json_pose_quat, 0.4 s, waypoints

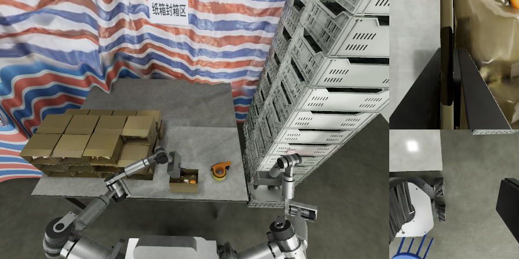R 347 -455 207, 2 0 -100, -1 -100 0, 72. L 466 9 109, 0 -40 -91, -100 0 0, 2. Camera -76 -65 1245, 62 1 -78, 3 -100 1
{"right": {"position": [0.347, -0.455, 0.207], "rotation": [0.001, 1.000, -0.005, 0.012], "gripper": 0.072}, "left": {"position": [0.466, 0.009, 0.109], "rotation": [0.147, 0.694, -0.690, 0.145], "gripper": 0.002}}

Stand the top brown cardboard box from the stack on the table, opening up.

{"right": {"position": [0.348, -0.453, 0.208], "rotation": [0.000, 1.000, -0.005, 0.013]}, "left": {"position": [0.466, 0.009, 0.105], "rotation": [0.144, 0.696, -0.688, 0.143], "gripper": 0.000}}
